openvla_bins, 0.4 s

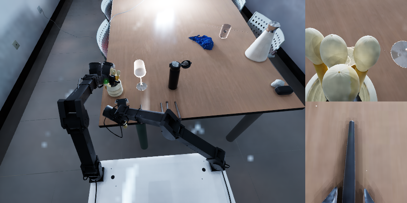R -169 82 1005, -1 -4 100, 100 -9 1, 27. L -250 -144 1015, 28 -18 94, 94 27 -22, 13. Camera 881, -2 -57 -82

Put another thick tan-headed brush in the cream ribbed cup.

128 128 128 128 128 128 80 128 128 128 128 128 128 0
